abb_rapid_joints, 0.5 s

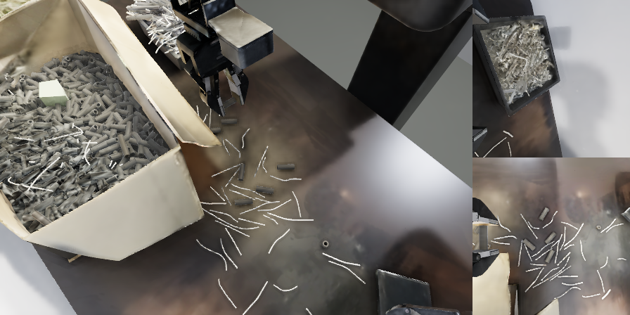R joints 0 -31 51 -136 70 70 96, 237 -87 148, 1 32 -95, 99 -13 -3, 31. L joints 31 11 21 -130 0 42 -34, 359 335 142, 79 -22 -58, -28 -96 -2, 107. Camera 458 180 620, -31 -34 -89, -75 67 0
T_ROB_R: MoveAbsJ [0.5,-30.7,51.0,-136.4,69.8,70.5,96.5], vmax, fine, tool0;
T_ROB_R: g_MoveTo 30.5;
T_ROB_L: MoveAbsJ [31.3,10.8,20.5,-129.7,-0.2,41.5,-34.0], vmax, fine, tool0;
T_ROB_L: g_MoveTo 106.6;

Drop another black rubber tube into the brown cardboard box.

T_ROB_R: MoveAbsJ [-10.8,-40.3,37.5,-136.5,44.0,59.7,96.3], vmax, fine, tool0;
T_ROB_R: g_MoveTo 0.0;
